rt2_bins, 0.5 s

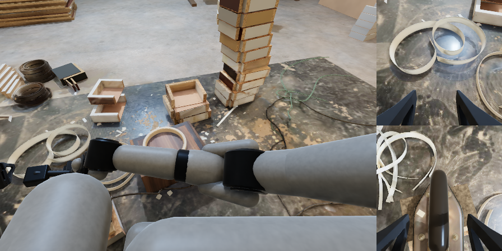R 282 394 235, -18 60 -78, 95 31 1, 64. L 369 637 234, 78 23 -58, 28 -96 0, 44. Base. Camera 65 61 740, 69 0 -72, 0 -100 -1

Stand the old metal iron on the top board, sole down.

0 144 87 153 137 129 124 72 128 128 128 128 128 128 129 128 128 128
